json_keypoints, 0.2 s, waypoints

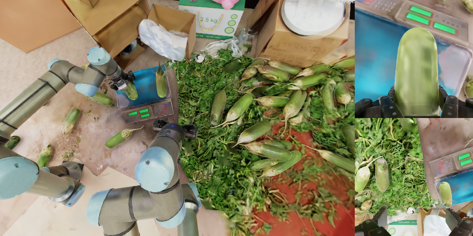R 368 -366 429, 48 -1 -88, 2 100 0, 87. L 569 -15 166, 0 0 -100, -65 76 0, 62. Camera 278 -426 1029, 17 11 -98, 16 -98 -8
{"right": {"points": [310.1, -364.5, 534.3, 366.9, -419.5, 429.3, 369.3, -312.2, 429.2]}, "left": {"points": [569.3, -14.8, 285.9, 542.3, 16.8, 166.1, 595.5, -45.9, 165.8]}}

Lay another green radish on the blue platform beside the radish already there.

{"left": {"points": [593.1, -79.2, 291.3, 579.5, -51.7, 171.3, 606.5, -106.1, 171.2]}}
